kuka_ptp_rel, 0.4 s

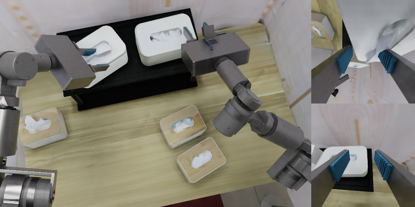R joints 142 -96 42 83 -7 -80 -129, 597 -178 329, 86 5 -50, 3 -100 -6, 48. L joints -148 -101 107 -47 -38 77 -133, 607 105 270, 25 -60 -76, 93 37 1, 49. Camera 210 37 1063, 27 -7 -96, -25 -97 0

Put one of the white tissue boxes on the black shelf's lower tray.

R: GRIP(46.9)
L: PTP_REL {A1 -0.61, A2 4.24, A3 4.80, A4 -12.17, A5 -1.40, A6 9.78, A7 1.35}
